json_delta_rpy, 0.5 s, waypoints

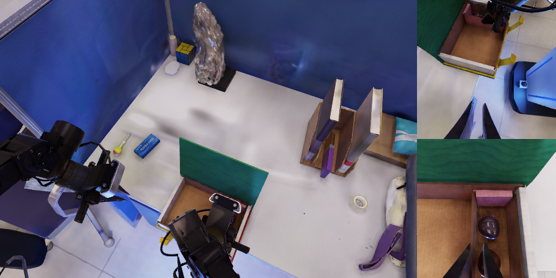R 338 -69 36, 61 -14 -78, -18 -98 4, 14. L 321 174 133, 6 -70 -72, -100 -9 1, 13. Camera 166 -77 747, 50 13 -86, 24 -97 0

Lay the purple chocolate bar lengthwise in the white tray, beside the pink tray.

{"right": {"position": {"x": 2.0, "y": -28.8, "z": 49.9}, "rotation": {"roll": 0.1, "pitch": -4.4, "yaw": 1.3}}, "left": {"position": {"x": 0.0, "y": 0.0, "z": -0.2}, "rotation": {"roll": 0.0, "pitch": 0.1, "yaw": 0.1}, "grip": 0.16}}
